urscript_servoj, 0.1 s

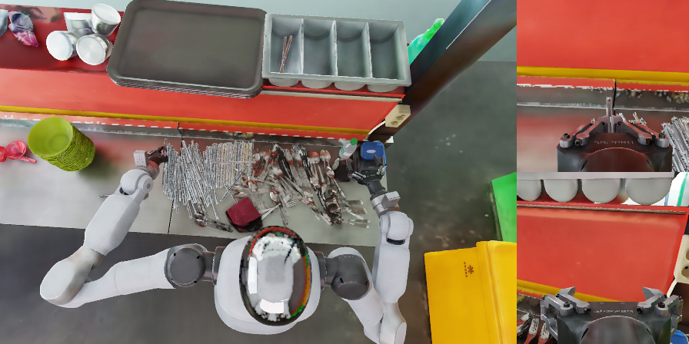R joints -104 57 71 134 41 -33 -23, 425 -339 280, 93 26 -25, 28 -96 3, 102. L joints 147 -18 -92 -119 -93 27 -18, 466 453 156, 74 -1 -67, 2 -100 4, 8. Camera 15 37 1315, 30 1 -95, 5 -100 1
servoj([-1.8090, 1.0022, 1.2403, 2.3390, 0.7227, -0.5780, -0.3995]) # right
rq_move(0) # right
servoj([2.5587, -0.3089, -1.6052, -2.0688, -1.6160, 0.4769, -0.3082]) # left
rq_move(235) # left

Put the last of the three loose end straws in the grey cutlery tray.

servoj([2.5258, -0.3597, -1.6781, -2.1586, -1.6139, 0.5137, -0.2814]) # left
rq_move(255) # left
